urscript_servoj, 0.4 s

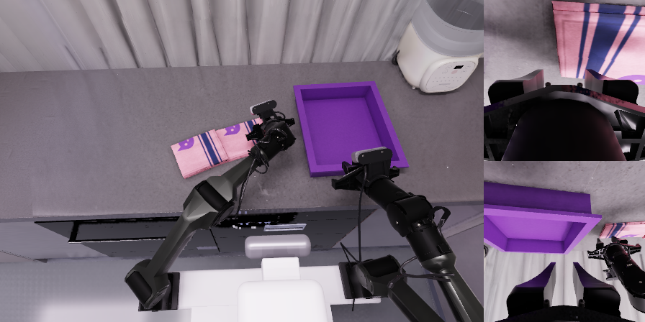R joints 12 45 -38 -2 34 3, 251 -252 169, 80 13 -58, -16 99 -1, 21. L joints -48 146 -138 38 65 -76, 487 -56 41, 68 10 -72, -27 96 -12, 49. Camera -86 43 817, 50 -1 -87, -5 -100 -2
servoj([0.2110, 0.7823, -0.6627, -0.0280, 0.5962, 0.0437]) # right
rq_move(191) # right
servoj([-0.8302, 2.5441, -2.4083, 0.6695, 1.1429, -1.3185]) # left
rq_move(110) # left

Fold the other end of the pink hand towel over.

servoj([0.2133, 0.7823, -0.6627, -0.0306, 0.5962, 0.0472]) # right
rq_move(195) # right
servoj([-0.8260, 2.5202, -2.3378, 0.6833, 1.1011, -1.3462]) # left
rq_move(106) # left
